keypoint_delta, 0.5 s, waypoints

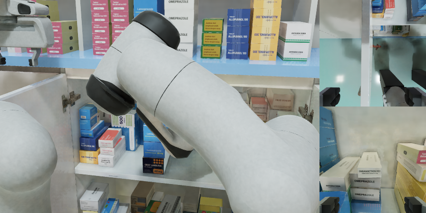R 80 343 1129, 16 35 92, 98 0 -17, 77. L -363 127 811, 0 100 -1, 98 0 -21, 78. Camera 563, 0 29 96, 100 0 0

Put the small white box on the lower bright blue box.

R516527595485474505495474513 L500500500500500500500500500
